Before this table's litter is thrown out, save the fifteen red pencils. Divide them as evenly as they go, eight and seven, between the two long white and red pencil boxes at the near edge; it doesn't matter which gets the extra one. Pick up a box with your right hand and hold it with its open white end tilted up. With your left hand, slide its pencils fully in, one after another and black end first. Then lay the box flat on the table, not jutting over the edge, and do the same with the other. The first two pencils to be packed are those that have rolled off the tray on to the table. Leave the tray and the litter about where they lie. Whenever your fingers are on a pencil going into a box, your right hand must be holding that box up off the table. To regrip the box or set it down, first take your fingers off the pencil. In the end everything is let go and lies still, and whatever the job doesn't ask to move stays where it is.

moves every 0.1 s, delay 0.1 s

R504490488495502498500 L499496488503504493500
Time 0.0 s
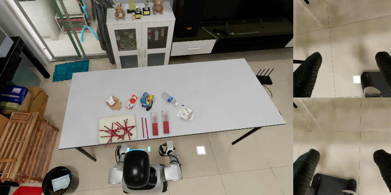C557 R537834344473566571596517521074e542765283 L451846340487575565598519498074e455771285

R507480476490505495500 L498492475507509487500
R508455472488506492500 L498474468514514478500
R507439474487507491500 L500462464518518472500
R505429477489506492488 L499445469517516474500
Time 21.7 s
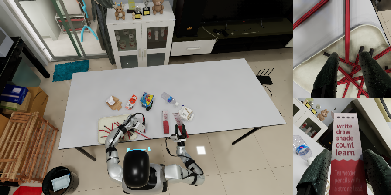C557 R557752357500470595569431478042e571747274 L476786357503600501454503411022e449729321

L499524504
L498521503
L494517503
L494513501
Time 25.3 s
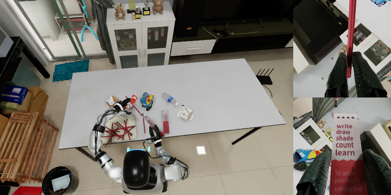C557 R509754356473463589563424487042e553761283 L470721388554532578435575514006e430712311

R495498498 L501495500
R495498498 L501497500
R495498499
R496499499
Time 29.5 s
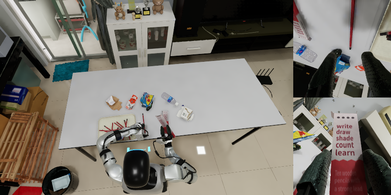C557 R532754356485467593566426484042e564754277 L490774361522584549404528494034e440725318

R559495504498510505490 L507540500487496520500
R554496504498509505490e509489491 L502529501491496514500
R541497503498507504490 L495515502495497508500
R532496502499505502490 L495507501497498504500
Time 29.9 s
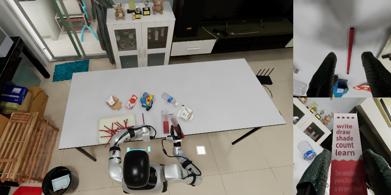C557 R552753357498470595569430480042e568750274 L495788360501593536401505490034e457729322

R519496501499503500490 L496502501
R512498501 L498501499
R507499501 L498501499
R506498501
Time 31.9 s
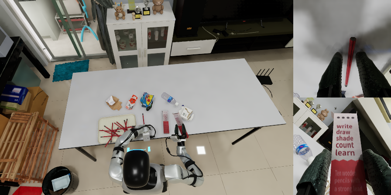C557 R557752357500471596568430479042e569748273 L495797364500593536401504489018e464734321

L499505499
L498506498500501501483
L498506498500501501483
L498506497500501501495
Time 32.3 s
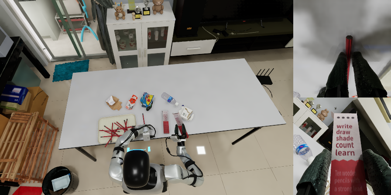C557 R557752357500471596568430479042e569748273 L495797364501593537401505489005e465734321

L497505498
L498505497
L497505497
L498499495499501501508
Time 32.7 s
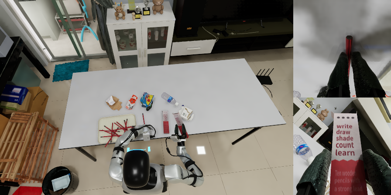C557 R557752357500471596568430479042e569748273 L495797364501593538401505489003e464734321

L499493494499502501500
L505493478499511501500
L514494466499519499500
L518496457500524499500
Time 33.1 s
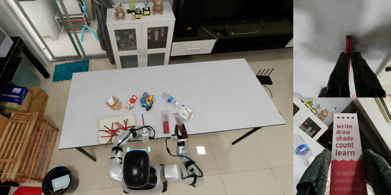C557 R557752357500471596568430479042e569748273 L494796360501593536400503495004e460733321

L521496455501526499500
L517500460501523499500
L515503465501521499500
L510505479501513499500
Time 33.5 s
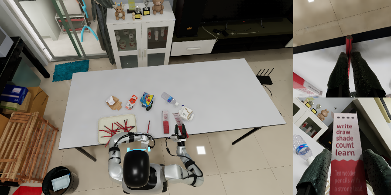C557 R557752357500471596568430479042e569748273 L499796346511593534403503523004e455732322

L505506489500506499500
L503504497
L503502498
L503502497499501499515
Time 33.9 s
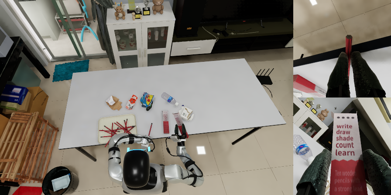C557 R557752357500471596568430479042e569748273 L500797343513593534405503530004e454733321

L503502496499501499515
L503501497499501499509
L503500499
hold
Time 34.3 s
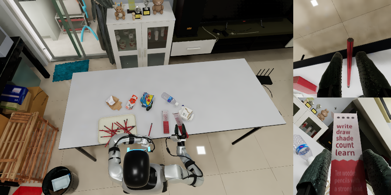C557 R557752357500471596568430479042e569748273 L500797343514593533405503531018e454733321

L502500499
L501500495498500496500
L500500491496500492500
L499500489495500490500
L500499488495501489500
L503497493497501492500
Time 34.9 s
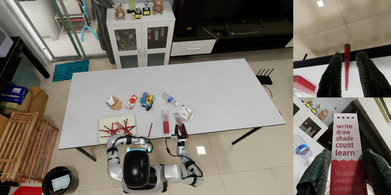C557 R557752357500471596568430479042e569748273 L498798340522593528405513529018e450734321

L505496497499501495500
L506497499
L505497499
L504497499
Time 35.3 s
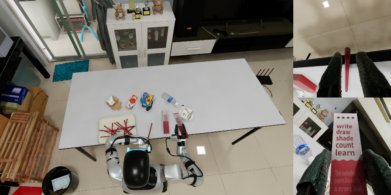C557 R557752357500471596568430479042e569748273 L499798339525593527406516529018e448734320

L503497500
L503498500
hold
hold
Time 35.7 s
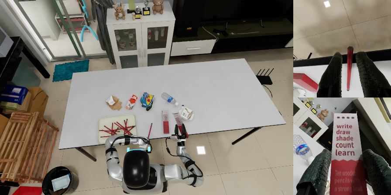C557 R557752357500471596568430479042e569748273 L500797339526593527406517529018e448734320

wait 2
L501503502501498500500
L501506505502495500500
L500506505502495500500
L498505504502497501500
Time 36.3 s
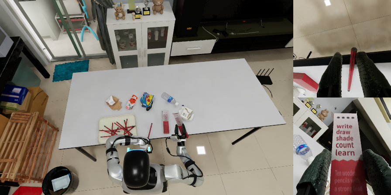C557 R557752357500471596568430479042e569748273 L501798340526592529405518527018e448735320

L497503502501499501482
L497502501500500501482
L497502500500500501494
L497502500500500501495
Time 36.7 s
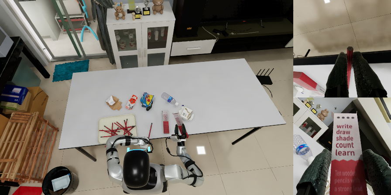C557 R557752357500471596568430479042e569748273 L501799340526592530405518526006e449736320

L497502500500500502495
L497502500500500501495
L497495499499500501506
L497487499
L497471501492494496500
L498458504485489489500
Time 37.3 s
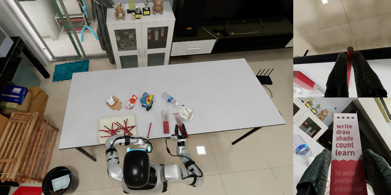C557 R557752357500471596568430479042e569748273 L499795341524592529404518524006e446733320

L496455507477483482500
L495459508471480478500
L495460511469478475500
L496459513469477474500
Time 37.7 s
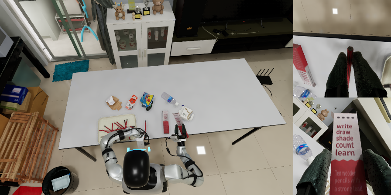C557 R557752357500471596568430479042e569748273 L495784343535593512407536497006e441728319

L495457515470476473500
L494456516470476474500
L493456517470475474500
L493454519470475473500
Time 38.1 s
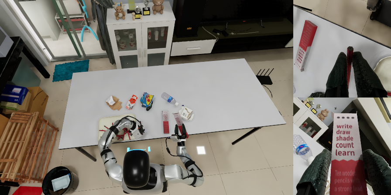C557 R557752357500471596568430479042e569748273 L491771349561579493430550449006e438728318

R491503499502497500490 L492454519471475473500
R483506499503495500490 L491453520471475474500
R471510498505490500490 L490453520471475474500
R463513497506487499490 L489454520470475474500
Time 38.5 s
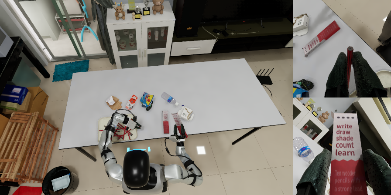C557 R552754357496468595570431480042e568750275 L488757355583555491464541416006e438730317

R459515496507486499490 L489455520470475474500
R458516495507486499490 L489455520470476475500
R458517495506485499490 L489456519470476475500
R457517495506485498490 L489456519470476475500
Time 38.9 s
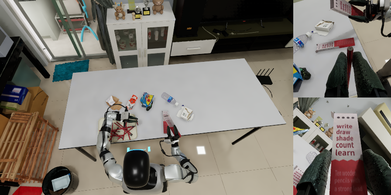C557 R540757357483460590572432484042e563754279 L483745361595532503498517401006e435729316

R457517495506485498490 L489456518470477475500
R457518494506485499490 L490457517470478475500
R461517494505486499490 L490456517470478474500
R465516494504487499490 L490456517470478474500
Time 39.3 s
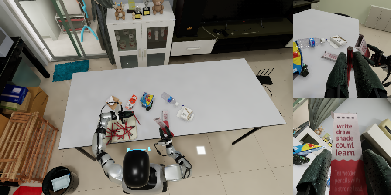C557 R526762356468453582573433489042e557758286 L478732369596510527528478407006e429727312

R474513495502490499490 L494461513473480476500
R480510496501493499490 L497468510476483479500
R488506496500496500490 L505482502484489485500
R492503497 L512493497491494490500e498519496
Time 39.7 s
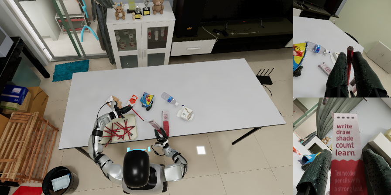C557 R518766355459451577573432494042e552759291 L475722376586500552541440431006e425727308

R495501498 L511495495497498494500e500518498
R495501499 L505489496502500496500
R495500499 L499485499504499498500
R495500499 L500491499
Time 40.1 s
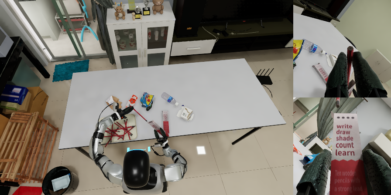C557 R518766354459451577573432495042e551759291 L477723375585498553540436434006e425731307

R496500499 L500492499
R497499500 L500492499
R499500500 L501494499
L500495499
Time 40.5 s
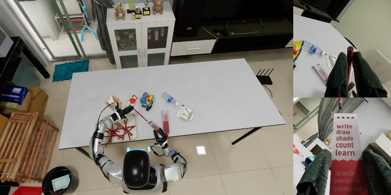C557 R517766354458450576573432496042e551759292 L477722375584497553540437434006e425731307

L500496500
hold
hold
hold
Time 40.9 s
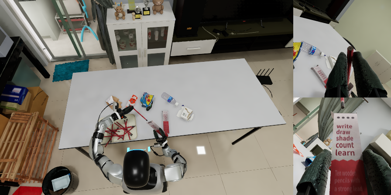C557 R517766354458450576573432496042e551759292 L477721374585496553539437433006e425731307

hold
L505503499
L509506499
L511507497
L509507496
L509510495e505518500
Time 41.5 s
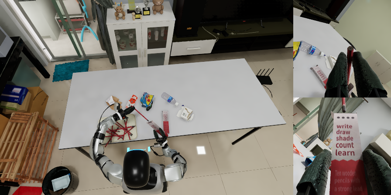C557 R517766354458450576573432496042e551759292 L480723374584497554540437434006e426734307

L511512494e507522500
L514516493
L515517492502499503500
L522524488
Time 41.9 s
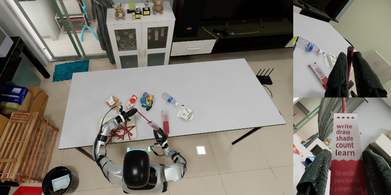C557 R517766354458450576573432496042e551759292 L485729372584497554539436434006e427741306

L525529486
L527531485e512531492
L528533485e515530491
L527531485
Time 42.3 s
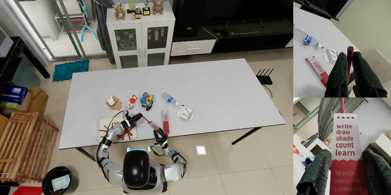C557 R517766354458450576573432496042e551759292 L494740367585497553539435435006e430749304

L525529487503499502500
L523524488
L517519490
L510511493501501502529
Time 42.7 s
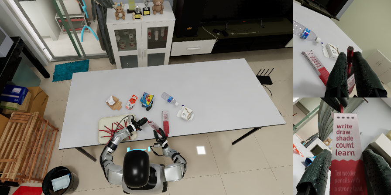C557 R517766354458450576573432496042e551759292 L500747364584496555540436434006e434755301

L507507494500502501529
L505505495500502501518
L505505495
L504505495
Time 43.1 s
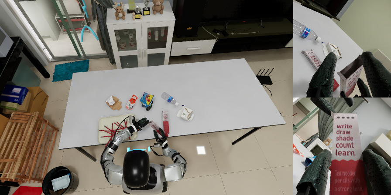C557 R517766354458450576573432496042e551759292 L501748364584496555540437434034e435756301

L504505495
L503503496
L493501493501502501500
L483499491501502502500
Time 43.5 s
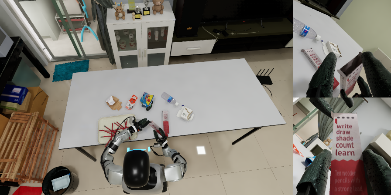C557 R517766354458450576573432496042e551759292 L502749363584497554540437434034e434756301

L471503492507507512500
L464506495512512520500
L462515500516515529500
L464521502515516532500
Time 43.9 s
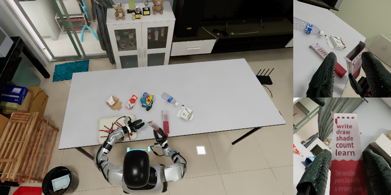C557 R517766354458450576573432496042e551759292 L492750360589506545542452423034e427750300

L465524504516516534500
L463527505515516534500
L462527506516516534500
L460525506517516534500
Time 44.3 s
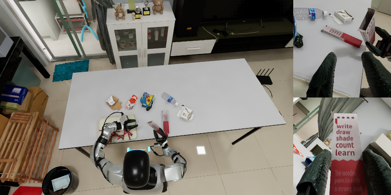C557 R517766354458450576573432496042e551759292 L481757360589535529536485408034e425740304

L459524506518516535500
L458523507518515535500
L459522507518515534500
L458522507518516534500
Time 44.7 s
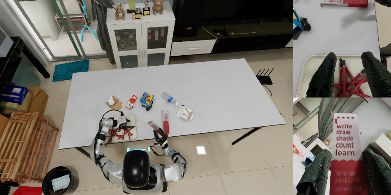C557 R517766354458450576573432496042e551759292 L469765361574563522514517402034e425735307

L459521507518516534500
L458519508519516534500
L459518508519516534500
L459517509519516534500
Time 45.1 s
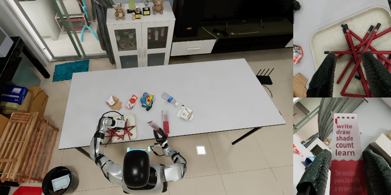C557 R517766354458450576573432496042e551759292 L455773362548584524482536409034e425732307

L463516508517515531500
L468513507515514528500
L476508506512510520500
L482505505509507515500
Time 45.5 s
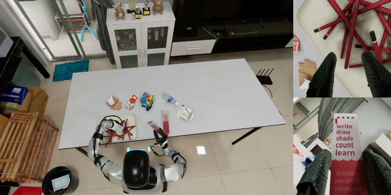C557 R517766354458450576573432496042e551759292 L442780364519592534448539424034e424731306

L490501505506503507500
L493500503503500503500
L495499502
L495499502
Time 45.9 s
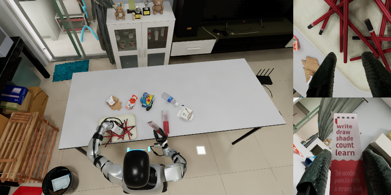C557 R517766354458450576573432496042e551759292 L441781364515592537442539428034e423731305

L495498502
L495498502
L496498502
L498499502
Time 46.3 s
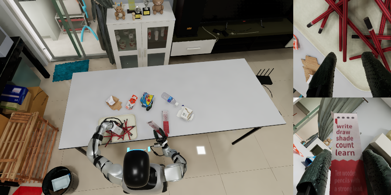C557 R517766354458450576573432496042e551759292 L440781365515591538443539428034e423731305

L499499501
hold
hold
hold
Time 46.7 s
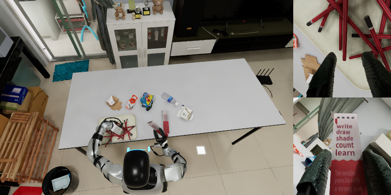C557 R517766354458450576573432496042e551759292 L440781365514591538443539428034e423731305

L501505507502501500483
L501511512503501500483
L501517514503501501491
L500521511
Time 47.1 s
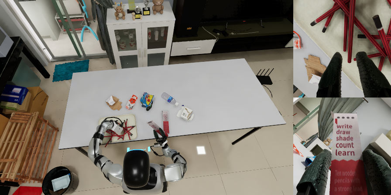C557 R517766354458450576573432496042e551759292 L441783369516590542443543429018e425732307

L500519507
L498516504
L498512502
L499509501
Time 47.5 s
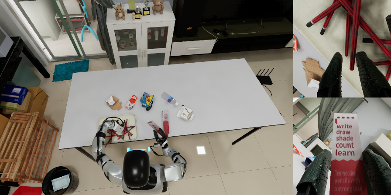C557 R517766354458450576573432496042e551759292 L441788371516589542443543430018e428734309

L499506500
L499504499
L500502499499501501483
L500502498499501501483
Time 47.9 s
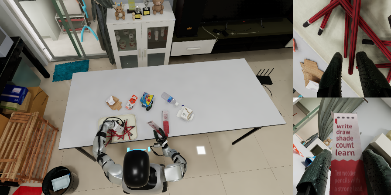C557 R517766354458450576573432496042e551759292 L441790371515589542444543429006e429735310

L500502498499501501494
hold
hold
hold
